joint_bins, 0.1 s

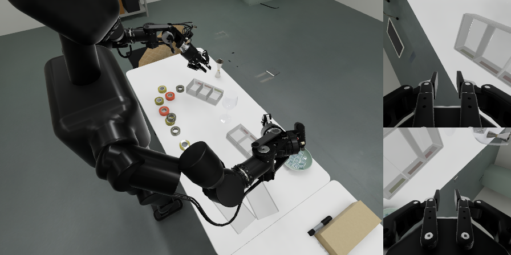R joints 56 -28 46 44 -54 52 -18, 554 -204 176, 49 58 -65, 17 67 72, 30. L joints -49 38 -43 -71 22 -18 42, 530 233 186, 59 -41 -70, -52 48 -71, 30. Camera 49 -468 846, 28 50 -82, 88 -48 0

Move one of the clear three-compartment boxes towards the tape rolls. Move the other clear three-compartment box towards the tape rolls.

132 130 120 131 118 130 122 88 114 128 151 130 124 130 128 87
